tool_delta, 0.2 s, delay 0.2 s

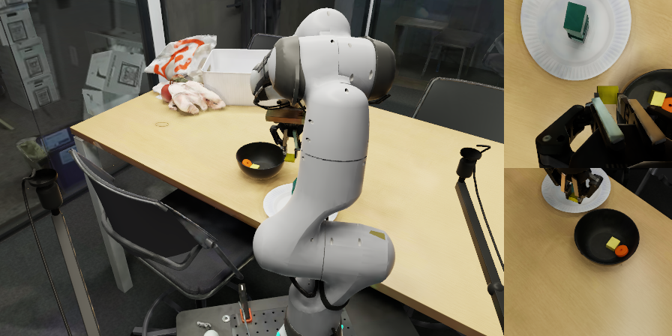R 119 723 1110, 1 100 -8, -96 3 28, 31. Camera 842, 0 57 82, 100 1 0

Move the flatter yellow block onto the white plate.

R477444505502518477469
